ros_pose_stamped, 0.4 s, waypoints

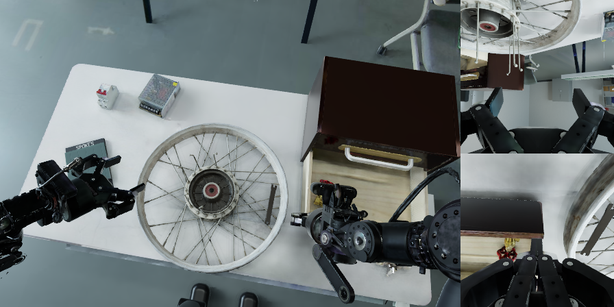R 343 -179 127, 32 2 -95, -7 100 0, 0. L 344 257 245, 68 -51 -53, 59 81 -1, 87. Camera 155 -5 950, 36 7 -93, 18 -98 0
right_pose: {position: {x: 0.3426, y: -0.1794, z: 0.1270}, orientation: {x: -0.036, y: 0.986, z: 0.006, w: 0.165}}
right_gripper: {position: 0.0000}
left_pose: {position: {x: 0.3439, y: 0.2573, z: 0.2453}, orientation: {x: 0.269, y: 0.832, z: -0.155, w: 0.459}}
left_gripper: {position: 0.0871}

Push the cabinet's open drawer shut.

right_pose: {position: {x: 0.3027, y: -0.3181, z: 0.1204}, orientation: {x: -0.106, y: 0.967, z: 0.027, w: 0.232}}
left_pose: {position: {x: 0.3438, y: 0.2571, z: 0.2455}, orientation: {x: 0.270, y: 0.832, z: -0.156, w: 0.458}}
left_gripper: {position: 0.0873}
